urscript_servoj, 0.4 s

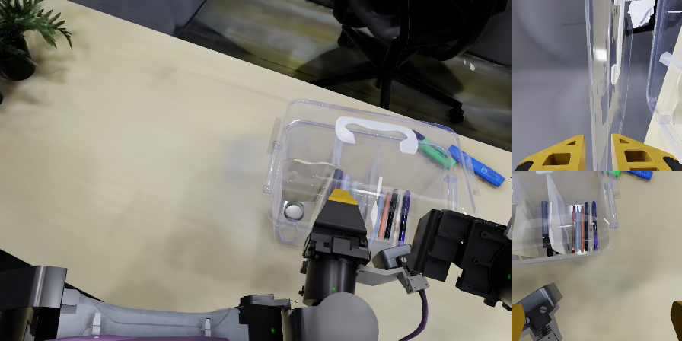R joints -13 77 99 -82 -7 -12, 278 -273 322, 51 1 -86, 2 -100 0, 93. L joints -67 110 69 39 -75 90, 320 -125 251, 99 14 -1, -2 3 -100, 13. Camera 86 -93 727, 45 15 -88, 33 -95 0
servoj([-0.2204, 1.3369, 1.7242, -1.4394, -0.1233, -0.2087]) # right
rq_move(0) # right
servoj([-1.1741, 1.9285, 1.2080, 0.6805, -1.3158, 1.5637]) # left
rq_move(220) # left

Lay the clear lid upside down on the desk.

servoj([-1.1754, 1.9357, 1.1998, 0.7232, -1.3173, 1.5786]) # left
rq_move(255) # left
